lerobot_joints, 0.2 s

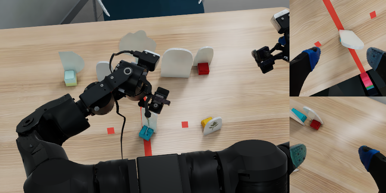R joints 43 66 -49 61 69 32 -32, 391 -342 223, 63 26 -74, 39 -92 0, 76. L joints -51 -18 68 90 -48 32 83, 301 -3 180, 21 -14 -97, -50 -86 1, 72. Camera -154 39 1120, 44 -5 -90, -11 -99 0
{"right_j1.pos": 42.9, "right_j2.pos": 65.8, "right_j3.pos": -48.7, "right_j4.pos": 61.0, "right_j5.pos": 68.7, "right_j6.pos": 32.4, "right_j7.pos": -31.9, "right_grip.pos": 83, "left_j1.pos": -51.4, "left_j2.pos": -17.7, "left_j3.pos": 68.0, "left_j4.pos": 89.8, "left_j5.pos": -47.8, "left_j6.pos": 32.0, "left_j7.pos": 83.4, "left_grip.pos": 77}

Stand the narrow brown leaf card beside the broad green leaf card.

{"right_j1.pos": 42.9, "right_j2.pos": 65.8, "right_j3.pos": -48.7, "right_j4.pos": 61.0, "right_j5.pos": 68.7, "right_j6.pos": 32.4, "right_j7.pos": -31.9, "right_grip.pos": 83, "left_j1.pos": -51.6, "left_j2.pos": -16.6, "left_j3.pos": 69.9, "left_j4.pos": 90.6, "left_j5.pos": -47.2, "left_j6.pos": 33.0, "left_j7.pos": 84.6, "left_grip.pos": 78}
